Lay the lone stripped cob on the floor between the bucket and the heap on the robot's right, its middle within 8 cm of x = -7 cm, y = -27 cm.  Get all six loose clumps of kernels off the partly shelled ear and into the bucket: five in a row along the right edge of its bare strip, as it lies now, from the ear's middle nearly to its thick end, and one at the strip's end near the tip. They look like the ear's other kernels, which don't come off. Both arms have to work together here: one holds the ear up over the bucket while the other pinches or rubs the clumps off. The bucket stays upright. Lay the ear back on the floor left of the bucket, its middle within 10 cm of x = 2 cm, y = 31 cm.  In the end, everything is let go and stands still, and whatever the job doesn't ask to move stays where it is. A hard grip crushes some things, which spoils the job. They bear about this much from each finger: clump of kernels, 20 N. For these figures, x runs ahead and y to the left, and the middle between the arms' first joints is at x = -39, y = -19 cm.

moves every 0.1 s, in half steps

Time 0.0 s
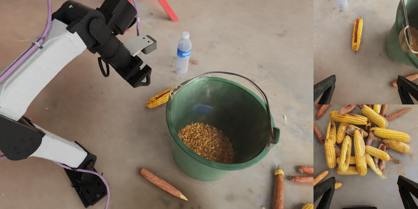C552 R607610210534590527562500421090 L483608361538587531563501423090

R483506515500492500473 L506514511
R468514531500484497473 L512526522497502503500
R448524544500476497486 L519542535496504504500
R438526549503472494500 L525552543495504506500
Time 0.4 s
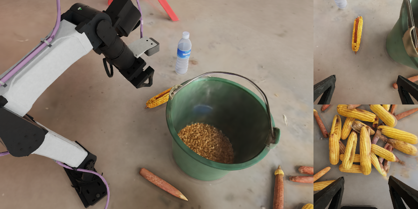C552 R601613215530591529570500428063 L485612364536589529563500422090

R439522547504472493500 L524554545496504504500
R442528547505472491500 L525554546497506506500
R442532547505470491500 L526552549499506504500
R446532543505472494500 L525550546499506504500
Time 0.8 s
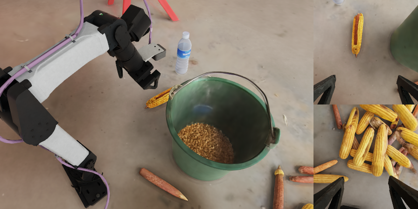C552 R590620223526590535582499443063 L489622370533591526561500421090

R449530543507472493500 L524554547497504506500
R448532544507472493500 L526554549497504506500
R446534543507472493500 L524554547497504506500
R446534543507472493500 L524554547497504506500
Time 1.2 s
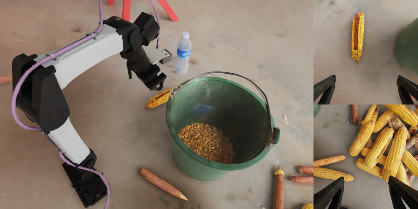C552 R580627229520589540591498458063 L494631377530593522560500420090

R448534544508472491500 L524552547499504507500
R449532543508474491500 L524550547499504507500
R446532545510472493500 L524548550500504506500
R446530548510472493500 L529542554502504504500
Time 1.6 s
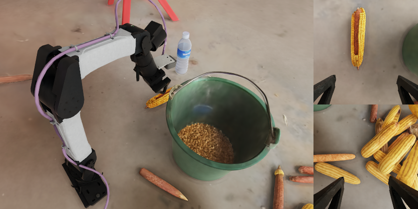C552 R570635235515589544597496476063 L498642382526595518558500419090

R446530548510474493500 L530534556503504503500
R446528551510474493500 L530536556503504506500
R445528555511474494500 L530540553502504507500
R445530555510474495500 L528542551502504507500
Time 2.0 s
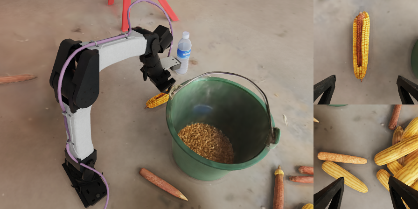C552 R560641242509587548600494493063 L502649390524596517557501418090

R444532560507472496500 L528544546502504507500
R442530561507472496500 L528546543500504508500
R441528563508472494500 L528548543500504508500
R440526564508470494500 L522542535499504507500
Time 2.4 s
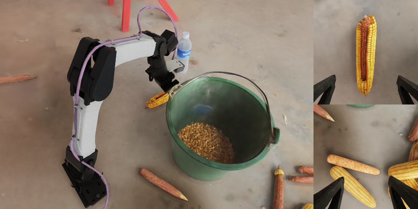C552 R550647250502587549599492509063 L506658397520597516556502417090

R438524566508470494500 L518536522500504506500
R438522568508468494500 L515528514500504506500
R458508551510478495500 L512514511
R458500556511478497500 L512506508
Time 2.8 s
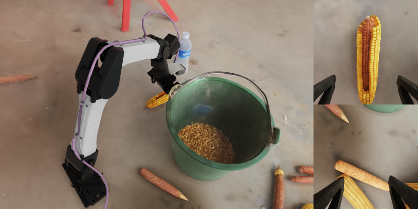C552 R541653257497587548597490524063 L507663399518597515556502417090

R450496565511474497500 L507502504
R434502576510468495500 L507498504
R451498558510474498500 L507500501
R452494559510474498500 L507500501
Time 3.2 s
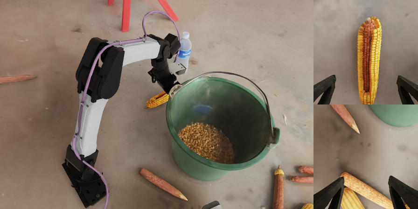C552 R534656264493587549593488535063 L508663399518597516556503417090

R447494565510472498500 L504502498
R430500577508466500500
R424504577506460500500 L497502497
R426504573506460500500
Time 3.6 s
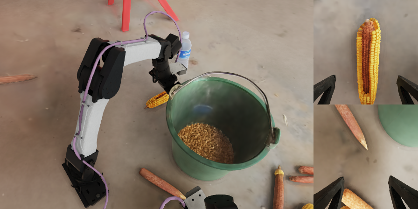C552 R526659275488587548586485549063 L508663399518597516555503416090

R431500570506460500500
R430502566504458498500
R435504560503460500500
R442506550500462500500
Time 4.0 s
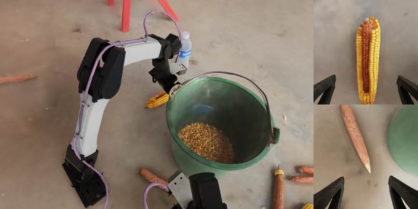C552 R518660286481586547576483563063 L508663399517597515555503416090

R456506527497470500500
R461510518494472500500
R464510512494472500500
R465512514494472500500
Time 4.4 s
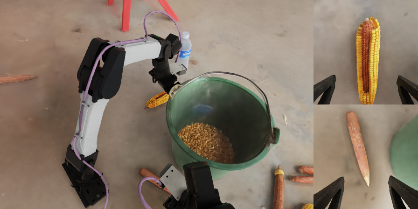C552 R514661292477586545568481571063 L508663399517597515555503416090

R468512508494474500500
R470512505494476500500
R472510504493478502500
R473512502493478502500
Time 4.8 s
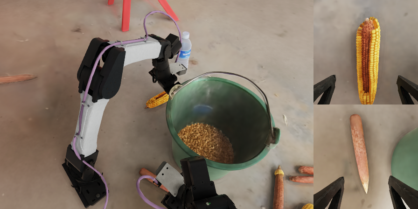C552 R512662294474587542561481577063 L508663399517597515555503416090

R475514501492476500500
R477514498492478500500
R480512495493482502500
R483508492494488503500
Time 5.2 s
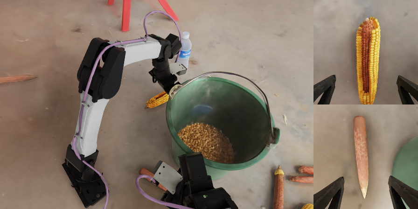C552 R510663295472588539555481581063 L508663399517597515555503416090

R484504491494492503500
R486504492494494503500
R486504492494494503500
R486504492494494503500
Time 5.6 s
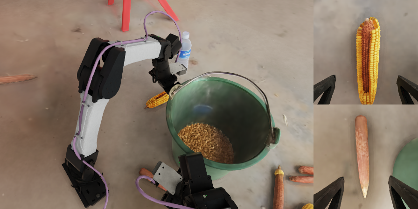C552 R510664295472588538554482582063 L508663399517597515555503416090

R487504493494494503500
R490504493497496503500
R496502496
hold
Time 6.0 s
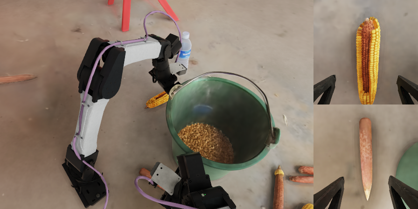C552 R509664294470588536552484584063 L508663399517597515555503416090

hold
hold
hold
R493516507500500500483 L506518503499500499480
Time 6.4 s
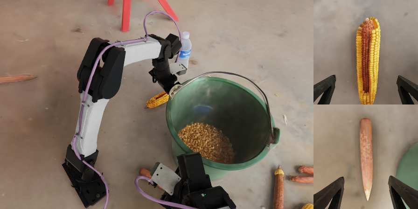C552 R509664294470588536552484584059 L508663399517597515555503416085

R488530516500500500483 L512534508497500497480
R480546525500498500491 L516554509496500496489
R500500500 L500500500500500500500
R500500500 L500500500500500500500
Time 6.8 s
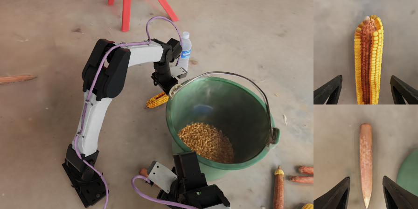C552 R506665296469587537551483584047 L509669400517598513555502416071

R508502488 L499488499
R508502488 L499488501
R510500490 L500488500
R507500487497508497500 L501494501
R504498484500516494500 L506498503
R502500483503528491500 L509510505501500496500
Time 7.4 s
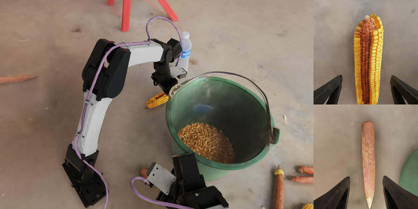C552 R505667294470588536552484584047 L509669400517598513555502416071

R500494489508540488500 L513522510
R500498511514540488500 L514534508
R501502537518536492500 L516542507497500494500
R506508549518528495500 L514538502497500494500
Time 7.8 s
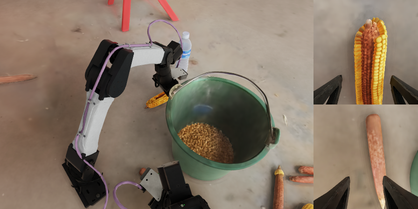C552 R503670293479589540561480577047 L511673402518597514555502416071

R510522548514520497500 L513530501497500494500
R507532539508514497500 L510524498
R505522535508510497500 L507520496
R501508537510510498500 L504520493
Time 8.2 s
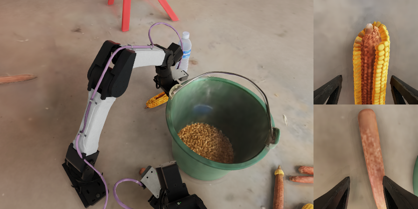C552 R503676296482589542564478574047 L512675403519597515554502416071

R501508534508508500500 L503520491
R502510530508508500500 L503522491
R501512525506506500500 L501524490
R502514521504506498500 L501524487
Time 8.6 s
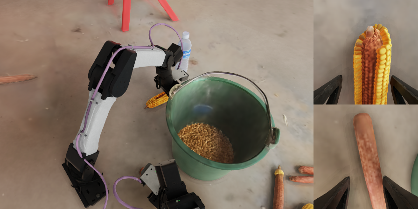C552 R502677299482588544565476573047 L512676404520597515554502416071

R502516518503506500500 L501522487
R502516516503506500500 L501520487
R500510514503506500500 L500520486
R502506513 L500518486
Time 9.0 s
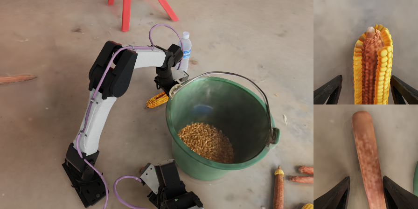C552 R502679300483588545565476572047 L513677404520597515554502416071

R502504510 L500518486
R502504510 L500516486
R502504510 L500516486
R502504510 L498514487
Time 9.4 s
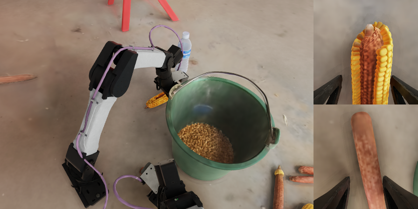C552 R502679300483588545565476572047 L512678403520597514555501416071

R503502508 L500510492
R503504506 L501504496
R504504504
R503502503
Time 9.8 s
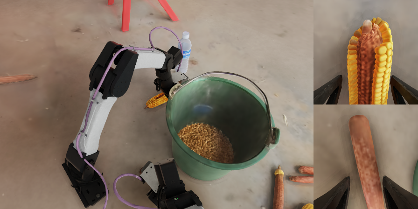C552 R502679301482587546566476571047 L512679402520597513555500416071

hold
R503502500
R504504498
R503502500
R503504497
R503502497
R503502497
R503504497
R503502497499500499460 L500498500500502500460
R503502497499500499460 L500498500500500500460
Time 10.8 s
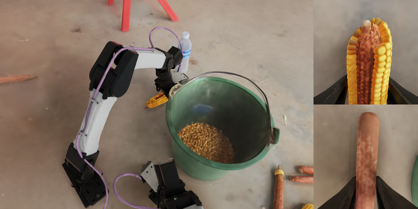C552 R503679301484587546567475570026 L513679402520597513555500416050

R500500497499498501475 L500498500500500500460
R498500496499498501476 L497498500501500501460
R500500497499498501476 L497498500500500500460
L497500500500500500460
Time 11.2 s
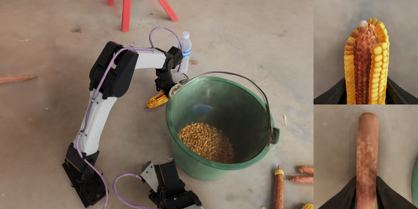C552 R503679301485587546567475570025 L513679402520597513555499416048

R498486496 L497488500
R498474496 L497478500497500497490
R491438492 L496450502490500490490
R484404488 L496420507485500483490
R477388487 L498406511485502481490
R469376490507500504490 L498404523489500479490
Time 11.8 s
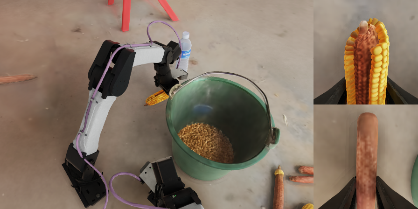C552 R502675298486590541565477572025 L512673402524597505555491417048

R473392499511500505490 L498430514494502486490
R484420502510502504490 L500452503495502490490
R496440507510504504490 L504470498498504493490
R499448510510504504490 L506472503500504492490
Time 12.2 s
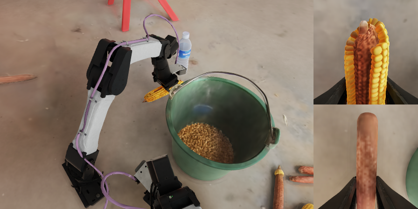C552 R499670297485590541565478573025 L511669402525597502555487418048

R496446513511504505490 L507472507503502491490
R496444516511504505490 L507470510503502491490
R496446516513504504490 L507472513504502493490
R495456514510502504490 L505474513505500494490
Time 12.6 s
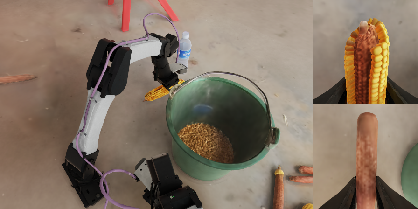C552 R499665298484589544566477571025 L512667402528596501554486417048

R497476509507500501490 L500484508
R497496503 L499490504
R500508500 L500492503
R499508499 L501492501
R499508499 L501492501
R499508499 L501492501
R499508499 L501492501
